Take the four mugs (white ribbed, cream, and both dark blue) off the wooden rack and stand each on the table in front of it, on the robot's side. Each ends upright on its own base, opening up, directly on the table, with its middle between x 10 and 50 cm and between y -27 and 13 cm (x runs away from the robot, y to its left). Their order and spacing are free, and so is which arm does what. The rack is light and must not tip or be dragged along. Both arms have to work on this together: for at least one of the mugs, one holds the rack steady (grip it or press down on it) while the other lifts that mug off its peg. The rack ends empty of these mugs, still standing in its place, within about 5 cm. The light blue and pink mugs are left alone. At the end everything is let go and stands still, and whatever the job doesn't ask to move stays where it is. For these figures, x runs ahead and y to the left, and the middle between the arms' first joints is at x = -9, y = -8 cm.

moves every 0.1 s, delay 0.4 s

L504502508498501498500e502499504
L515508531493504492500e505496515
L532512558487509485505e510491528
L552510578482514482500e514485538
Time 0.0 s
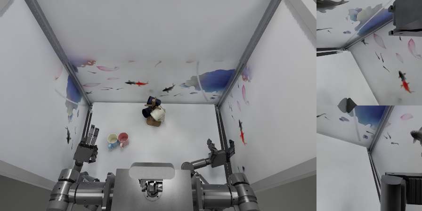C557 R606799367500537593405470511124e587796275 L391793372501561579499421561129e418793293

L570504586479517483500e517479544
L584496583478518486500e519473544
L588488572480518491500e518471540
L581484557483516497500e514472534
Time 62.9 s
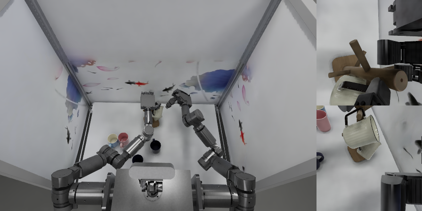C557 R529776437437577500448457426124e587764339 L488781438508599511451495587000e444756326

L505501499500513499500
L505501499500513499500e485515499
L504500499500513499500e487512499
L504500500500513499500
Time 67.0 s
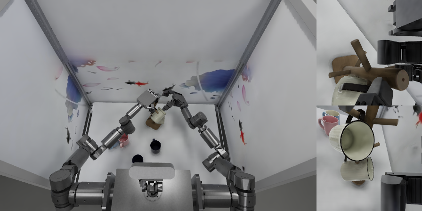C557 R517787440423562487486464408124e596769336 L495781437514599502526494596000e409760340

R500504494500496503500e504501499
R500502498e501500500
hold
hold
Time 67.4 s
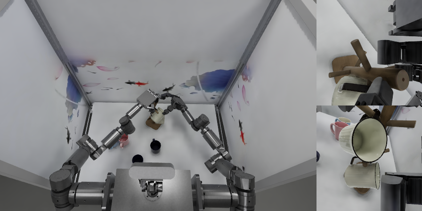C557 R515790435419554478501465406124e600770335 L495781437514599502526494596000e409760340

hold
hold
hold
hold
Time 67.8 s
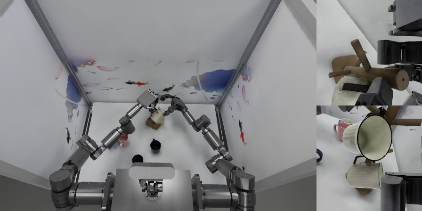C557 R516792434419555477503464407124e601771334 L495781437514599502526494596000e409760340

R497503496501499500480
R494506492501498500480
R493507491501498499508
R494507493501498499500
R494505494
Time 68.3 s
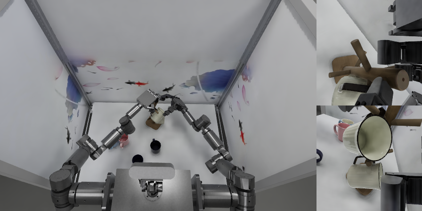C557 R516791434419554477503465406110e600771334 L495781437514599502526494596000e409760340

R495505495
R496506496
R496506497
R496505497
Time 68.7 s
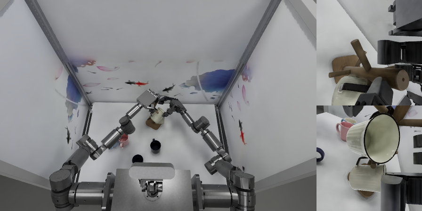C557 R513794431420555475505466406101e599773333 L495781437514599502526494596000e409760340

R496505497
R497504498
R497504498
R497503498
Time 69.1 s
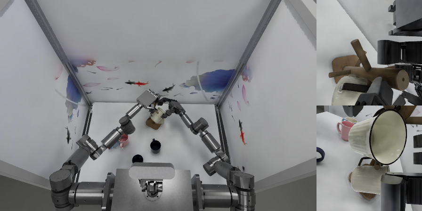C557 R511796430420555476505466406101e597774331 L495781437514599502526494596000e409760340

R497503498
R498503498
R498503498
R499502499
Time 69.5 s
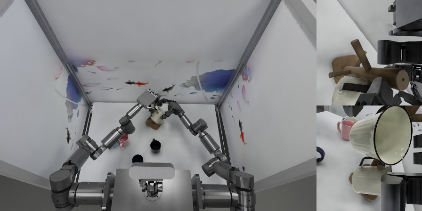C557 R510798429420555476505466406101e595775330 L495781437514599502526494596000e409760340

R499502499
R499502499
R498502499
R498502499
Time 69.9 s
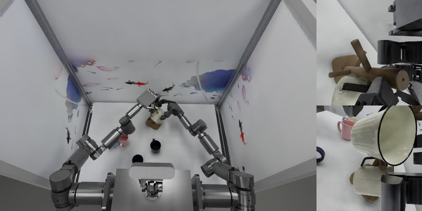C557 R509798428420555476505466406101e594776329 L495781437514599502526494596000e409760340

R499502499
R499502499
R498502499
R498502499
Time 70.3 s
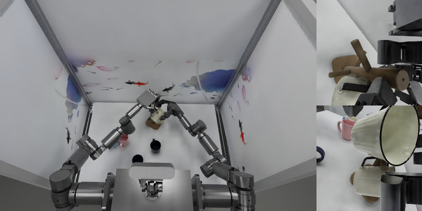C557 R509799428420555476505466406101e593776329 L495781437514599502526494596000e409760340

R499502499
R499502498
hold
R499500500500499500460
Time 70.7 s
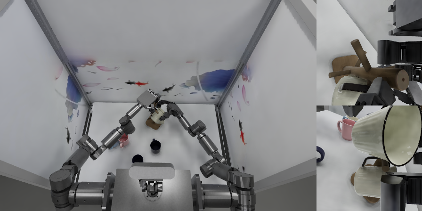C557 R508800428420555476505466406101e593776328 L495781437514599502526494596000e409760340

R500500500500499500460
hold
R500500500500500500496
hold
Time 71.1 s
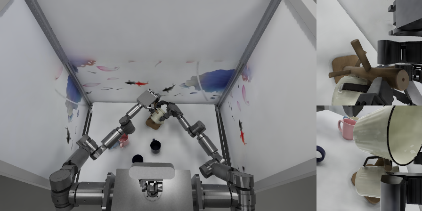C557 R508801427420555475506466406066e592777328 L495781437514599502526494596000e409760340

hold
R500500500500500500509
hold
hold
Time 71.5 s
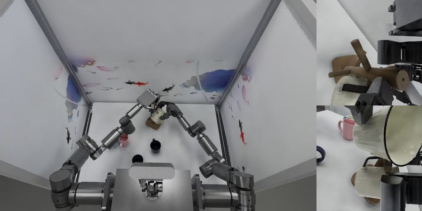C557 R508801427421555475506466406066e592777328 L495781437514599502526494596000e409760340

R502493501
R505486503
R506488497
R507492491
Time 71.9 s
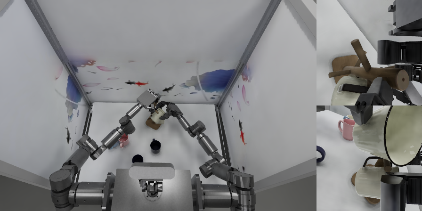C557 R508801427421555475506466406066e593776328 L495781437514599502526494596000e409760340

R507495489
R506496490
R504497494
R503497494
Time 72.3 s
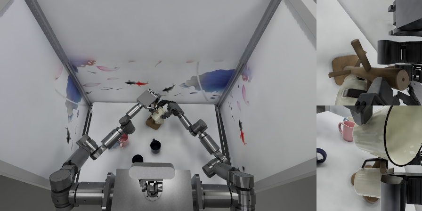C557 R510796426421556475506467406066e598776329 L495781437514599502526494596000e409760340

R504497493
R504497493
R503497494
R503497494
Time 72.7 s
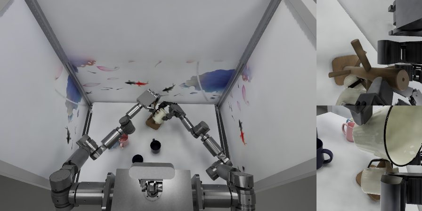C557 R512796422421556475505466406066e602778327 L495781437514599502526494596000e409760340

R503498495
R503498495
R502498496e509498501
R502498496e509498502
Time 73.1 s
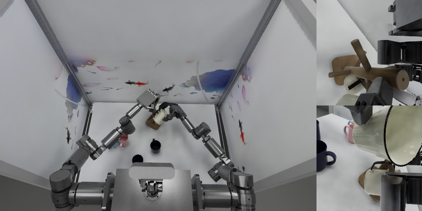C557 R513794420421556475506466406066e605779325 L495781437514599502526494596000e409760340

R503500497
R502498498
R503495494
R505491490
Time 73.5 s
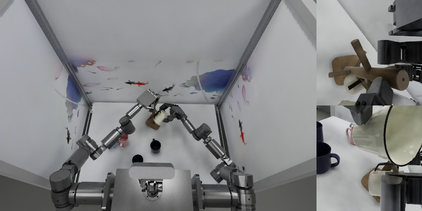C557 R514794417420555474506465406066e608779325 L495781437514599502526494596000e409760340

R503494493
R501498498
hold
hold
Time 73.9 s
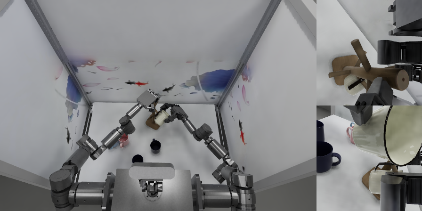C557 R515791415421556475506466406066e610779324 L495781437514599502526494596000e409760340

hold
hold
R500500499501499500500e500501498
R499499494504498500500e500505493
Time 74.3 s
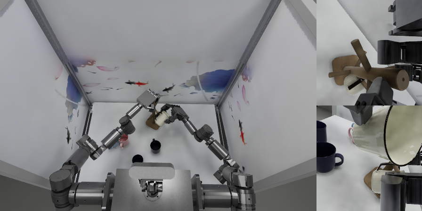C557 R516791415421556475506466406066e612780324 L495781437514599502526494596000e409760340

R498498488508497500500e499510487
R498499482512495499500e498514480
R499500476515493498500e497517473
R501502470518493497500e497519467
R503505465519492496500e496519462
R505509459519492494500e497518458
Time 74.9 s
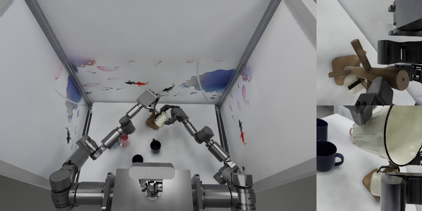C557 R515790410422559478510476403066e612783318 L495781437514599502526494596000e409760340

R508520456522493488500e496516454
R510526452520492487500e495514451
R512530449517491486500e495510451
R515537448516491483500e495506451
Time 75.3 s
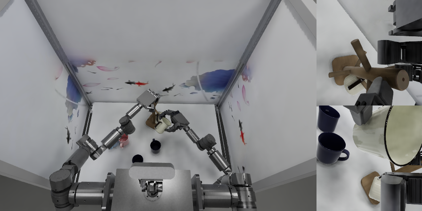C557 R516791398427567485519499402066e610790306 L495781437514599502526494596000e409760340

R518541447514491482500e496503452
R519542448511491482500e496500455
R519541451509491482500e496497459
R519538456507492484500e496496465
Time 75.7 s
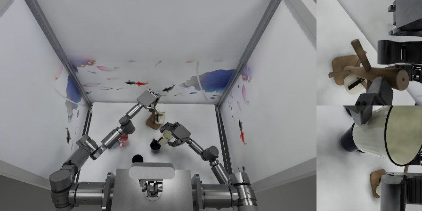C557 R521804375447585500536522409066e608795284 L495781437514599502526494596000e409760340

R518531462504493487500e497495471
R514523471502495490500e498496479
R509514483502497494500e499497487
R503506493501498497500e499499495
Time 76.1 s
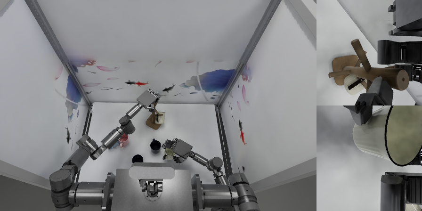C557 R529821355469595507553523418067e606795267 L495781437514599502526494596000e409760340

R501501498
hold
hold
hold
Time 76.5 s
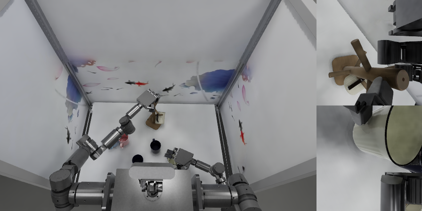C557 R533828346479597507559518421067e606794260 L495781437514599502526494596000e409760340

hold
R500501500501500501500
R500502500
R500502499
R501503500501500501500
R501503500
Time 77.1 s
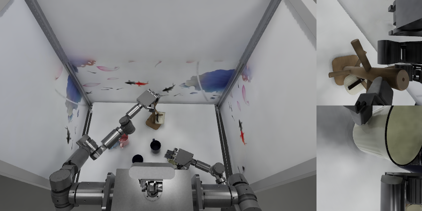C557 R533828346478597508559519422067e605793260 L495781437514599502526494596000e409760340

R500502500
R500502500501500501500
R501502500
R501502499500500502500
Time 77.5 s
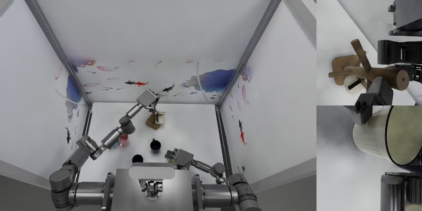C557 R533829346477597508559520422067e605793260 L495781437514599502526494596000e409760340

hold
R500502500
R500503500501500501500
R501502500
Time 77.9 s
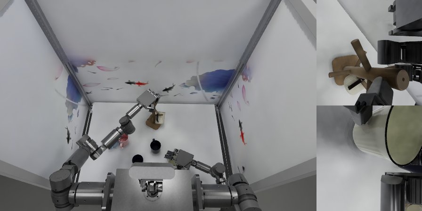C557 R533830346476597509559522422067e605793260 L495781437514599502526494596000e409760340

R501502500501500501500
R501502500
R500502499501501501500
R500502500
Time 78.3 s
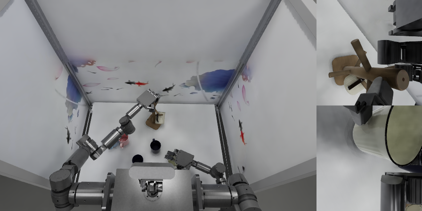C557 R534830346475596509558523422066e605793260 L495781437514599502526494596000e409760340

R500502500
R500502500
R500502500
R500502500
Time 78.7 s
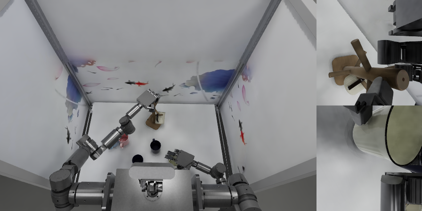C557 R534831346474596511558524422066e604793260 L495781437514599502526494596000e409760340

R500502500
R500503501
R500502501
R500501500
